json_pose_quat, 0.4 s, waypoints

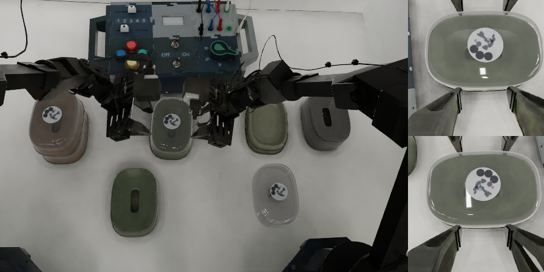R 341 -61 41, 3 55 -83, 100 -8 -1, 47. L 351 50 41, -5 -56 -83, -100 8 1, 48. Camera 4 -2 767, 39 -9 -92, -4 -100 8
{"right": {"position": [0.341, -0.061, 0.041], "rotation": [0.199, -0.704, -0.650, -0.207], "gripper": 0.047}, "left": {"position": [0.351, 0.050, 0.041], "rotation": [0.218, 0.652, -0.700, 0.194], "gripper": 0.048}}

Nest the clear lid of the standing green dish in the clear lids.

{"right": {"position": [0.338, -0.055, 0.073], "rotation": [0.202, -0.701, -0.653, -0.207]}, "left": {"position": [0.340, 0.030, 0.072], "rotation": [0.219, 0.653, -0.700, 0.191]}}
